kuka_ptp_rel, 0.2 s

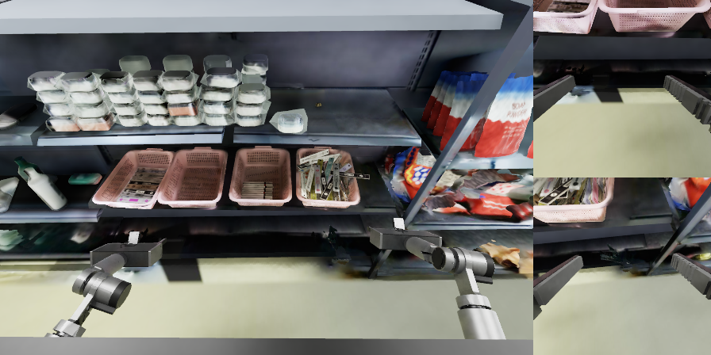R joints 108 -82 -83 -77 9 51 -5, 626 -390 145, 71 -5 -70, -7 -100 0, 92. L joints -80 -88 104 -100 17 45 -22, 593 399 125, 73 2 -68, 2 -100 -1, 92. Torso joints 666. Base. Camera 141 0 871, 71 1 -70, 1 -100 0

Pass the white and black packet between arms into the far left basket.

SET_base({forward 9.6, left 3.0, turn_left 0.00})
